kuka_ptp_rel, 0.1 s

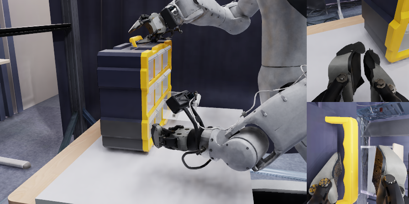R joints -46 -54 33 -112 -101 -26 29, 474 24 340, 64 66 -40, 53 1 85, 40. L joints 107 -67 -84 -72 81 -18 42, 338 295 110, 92 -38 -9, -38 -93 1, 0. Camera 162 1036 429, 23 -93 -29, -97 -24 0

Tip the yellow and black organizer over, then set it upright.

R: PTP_REL {A1 -0.10, A2 0.17, A3 0.11, A4 -0.32, A5 0.11, A6 0.03, A7 0.25}
R: GRIP(40.3)
